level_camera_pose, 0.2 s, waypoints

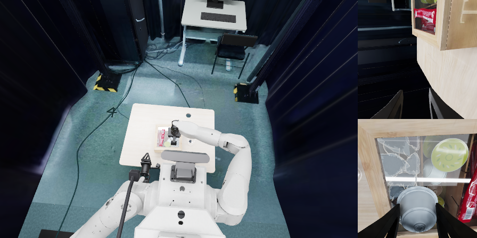R -17 1317 507, -7 100 0, -100 -7 6, 44. L -214 1300 344, 4 26 96, -2 96 -26, 33. Camera 1446, 2 89 45, 100 -2 0
R496829377493600500400493506044 L447825336504526596498596474033

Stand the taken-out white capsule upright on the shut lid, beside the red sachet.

R495831376493600500400493507041 L447825336504526596498596474032
